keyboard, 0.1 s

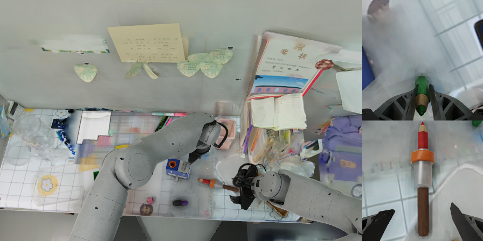R 179 1174 252, -41 89 19, 26 -8 96, 66. L 58 1191 388, 0 100 0, 51 0 86, 16. Camera 1227, -1 91 41, 100 1 0

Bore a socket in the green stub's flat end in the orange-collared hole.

R> a1 f3 w1 x32 L> a1 f1 x16
